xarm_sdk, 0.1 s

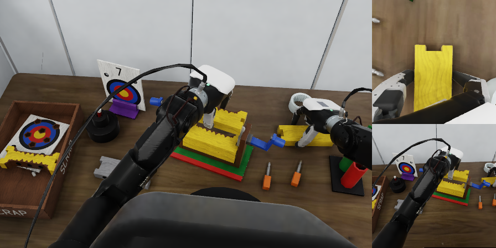R 585 -276 25, 0 35 -94, 100 4 1, 55, tips -5 102 187, -5 176 181, -14 122 115, -33 124 111, -52 128 109. L 523 -35 172, 6 -13 -99, 86 -50 12, 46, tips 10 109 183, 8 173 178, 17 123 114, 36 124 110, 55 128 108. Camera -3 21 815, 61 2 -79, 4 -100 0
right.set_servo_cartesian([585.2, -276.0, 24.7, 179.2, -20.6, 92.6])
right.set_gripper_position(447)
right.move_thumb(-5.4, 101.9, 186.6)
right.move_index(-4.7, 176.3, 181.0)
right.move_middle(-14.1, 122.1, 114.7)
right.move_ring(-33.3, 124.1, 111.3)
right.move_little(-52.1, 127.7, 109.0)
left.set_servo_cartesian([523.4, -35.1, 172.4, 173.2, 4.7, 59.0])
left.set_gripper_position(369)
left.move_thumb(9.7, 109.0, 183.0)
left.move_index(7.8, 173.2, 178.0)
left.move_middle(17.1, 123.4, 114.2)
left.move_ring(35.6, 123.9, 110.1)
left.move_little(54.9, 127.7, 107.8)

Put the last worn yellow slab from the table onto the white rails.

right.set_servo_cartesian([585.2, -276.0, 24.7, 179.2, -20.7, 92.6])
right.set_gripper_position(308)
right.move_index(-4.7, 176.2, 181.0)
right.move_middle(-14.1, 122.1, 114.5)
right.move_ring(-33.3, 124.1, 111.2)
left.set_servo_cartesian([522.4, -37.3, 164.7, 173.2, 5.0, 58.6])
left.set_gripper_position(199)
left.move_thumb(9.7, 108.2, 183.2)
left.move_index(7.8, 173.6, 178.1)
left.move_middle(17.1, 123.5, 114.2)
